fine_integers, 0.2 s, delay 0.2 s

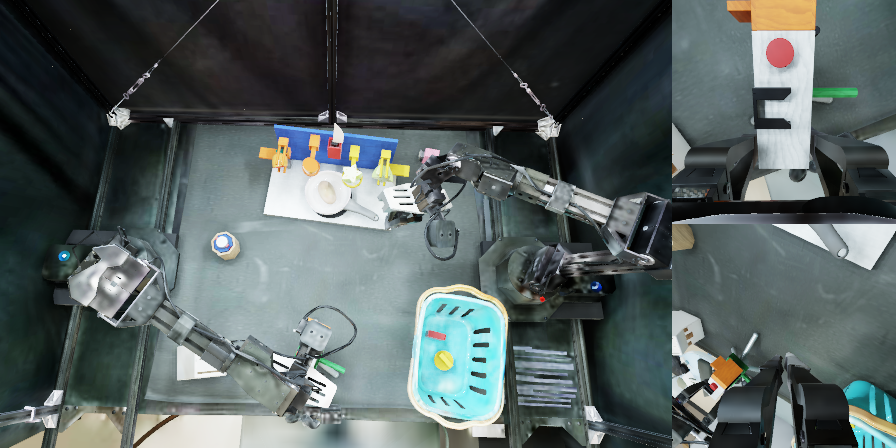R 70 -129 213, -30 40 -87, 19 -86 -47, 0. L -225 48 127, 16 -5 -99, -39 -92 -2, 40. Camera -192 -20 1043, 30 0 -95, 3 -100 1
7035,-12929,21290,-26393,-3605,3444,0,-22476,4764,12657,30535,-6226,2579,3987

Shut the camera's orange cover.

7018,-12946,21262,-26406,-3598,3434,0,-22537,4641,12087,30657,-6238,1576,0
